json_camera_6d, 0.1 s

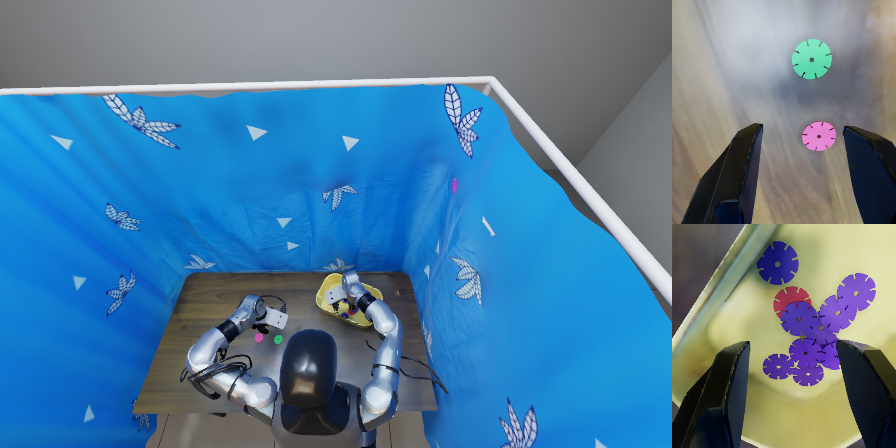R 55 294 1029, 2 65 76, -23 -74 64, 43. L -236 362 978, 12 66 74, -27 74 -62, 40. Camera 1075, -2 -64 -77
{"right": {"position": [0.055, 0.294, 1.029], "rotation": [-0.974, 0.185, -0.132, -0.226, -0.737, 0.637], "gripper": 0.043}, "left": {"position": [-0.236, 0.362, 0.978], "rotation": [0.954, 0.127, -0.270, -0.273, 0.738, -0.617], "gripper": 0.040}}

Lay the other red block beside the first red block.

{"right": {"position": [0.055, 0.299, 1.036], "rotation": [-0.945, 0.271, -0.184, -0.325, -0.717, 0.617], "gripper": 0.044}, "left": {"position": [-0.236, 0.362, 0.978], "rotation": [0.955, 0.126, -0.270, -0.272, 0.738, -0.617], "gripper": 0.040}}
